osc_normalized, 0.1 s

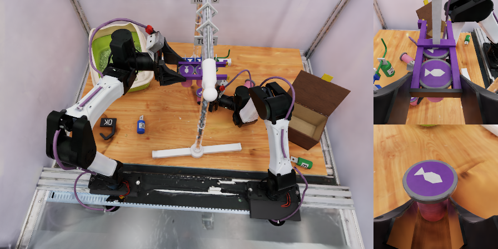R 407 -17 26, 34 94 -6, 94 -34 0, 40. L 310 63 332, 5 -100 0, -100 -5 0, 64. Camera -193 27 921, 46 2 -89, 6 -100 1

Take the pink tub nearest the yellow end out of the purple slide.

[0.000, 0.000, 0.000, 0.000, 0.000, 0.000, 0.36, 0.000, 0.000, 0.000, 0.000, 0.000, 0.000, -0.09]
